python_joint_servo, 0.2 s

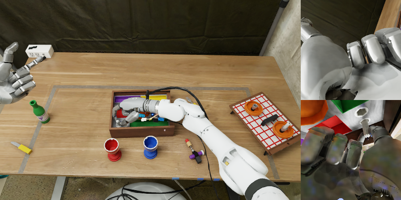R joints -20 -18 -50 -54 -26 36 22, 517 129 63, -31 50 -81, -86 -51 1, 9, tips -57 -156 223, -56 -174 225, -31 -147 129, -10 -149 125, 9 -156 118. L joints 80 59 -41 -114 -131 45 28, 525 339 442, 53 -75 40, 45 -15 -88, 95, tips -64 112 217, -67 226 217, -20 150 122, 1 151 118, 20 157 110. Camera 26 -13 889, 59 0 -80, -1 -100 0
right.servo_j([-0.343, -0.319, -0.879, -0.949, -0.456, 0.627, 0.386])
right.gripper.move(0.009)
right.move_thumb(-0.057, -0.156, 0.223)
right.move_index(-0.056, -0.174, 0.225)
right.move_middle(-0.031, -0.147, 0.129)
right.move_ring(-0.010, -0.149, 0.125)
right.move_little(0.009, -0.156, 0.118)
left.servo_j([1.401, 1.027, -0.719, -1.994, -2.293, 0.781, 0.496])
left.gripper.move(0.095)
left.move_thumb(-0.064, 0.112, 0.217)
left.move_index(-0.067, 0.226, 0.217)
left.move_middle(-0.020, 0.150, 0.122)
left.move_ring(0.001, 0.151, 0.118)
left.move_little(0.020, 0.157, 0.110)

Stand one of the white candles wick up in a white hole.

right.servo_j([-0.342, -0.317, -0.880, -0.933, -0.459, 0.637, 0.379])
right.gripper.move(0.020)
right.move_thumb(-0.060, -0.152, 0.225)
right.move_index(-0.057, -0.175, 0.225)
